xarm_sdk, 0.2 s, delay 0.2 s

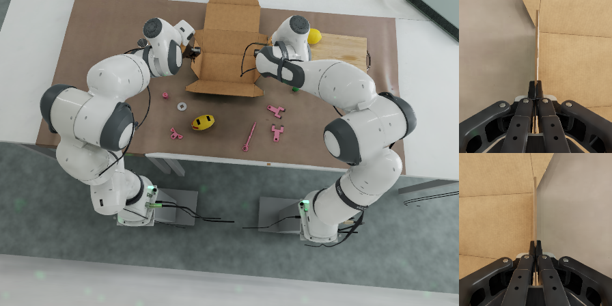R 569 -102 96, 20 24 -95, -2 -97 -25, 4. L 573 202 92, 32 -23 -92, 1 -97 25, 4. Camera -141 -8 1182, 26 1 -97, 8 -100 1
right.set_servo_cartesian([568.7, -102.2, 96.5, -165.2, -10.8, -3.7])
right.set_gripper_position(39)
left.set_servo_cartesian([572.5, 202.4, 92.2, 164.9, -18.1, 5.3])
left.set_gripper_position(39)

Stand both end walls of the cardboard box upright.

right.set_servo_cartesian([564.9, -83.8, 93.2, -176.0, -10.0, -1.1])
right.set_gripper_position(1)
left.set_servo_cartesian([566.0, 183.9, 93.8, 175.5, -19.8, 0.9])
left.set_gripper_position(0)
